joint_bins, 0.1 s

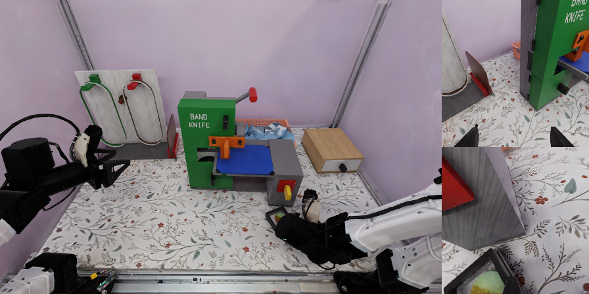R joints 72 83 23 -5 51 77, 203 -220 37, 83 0 -56, -18 -94 -27, 0. L joints -4 36 32 -15 32 10, 252 292 252, 76 -59 -26, -62 -79 -1, 67. Camera -174 6 647, 77 1 -64, 0 -100 -1

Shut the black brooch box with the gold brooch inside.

133 128 129 122 130 135 0 128 128 128 128 128 128 178
